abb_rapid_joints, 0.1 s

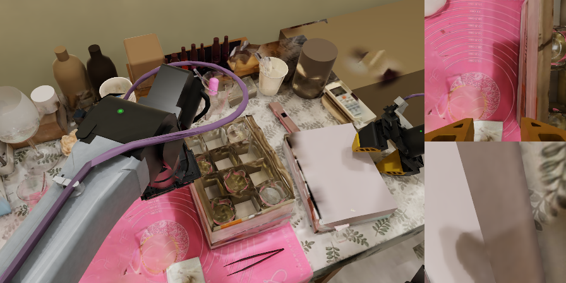R joints -38 113 72 -59 -41 -18, 310 -376 47, 29 60 -74, -30 -68 -67, 92. L joints -38 96 91 -67 -11 -40, 309 67 192, 35 -4 -94, 6 -100 6, 26. Camera 14 77 693, 55 -17 -82, -30 -95 0
T_ROB_R: MoveAbsJ [-38.4,113.0,71.6,-59.4,-40.9,-18.1], vmax, fine, tool0;
T_ROB_R: g_MoveTo 92.1;
T_ROB_L: MoveAbsJ [-38.2,96.0,91.0,-67.4,-10.6,-40.3], vmax, fine, tool0;
T_ROB_L: g_MoveTo 26.2;

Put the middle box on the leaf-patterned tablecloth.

T_ROB_R: MoveAbsJ [-39.9,112.9,79.4,-72.0,-38.3,-20.7], vmax, fine, tool0;
T_ROB_R: g_MoveTo 92.2;
T_ROB_L: MoveAbsJ [-37.6,94.4,91.6,-71.8,-9.8,-38.8], vmax, fine, tool0;
T_ROB_L: g_MoveTo 26.6;
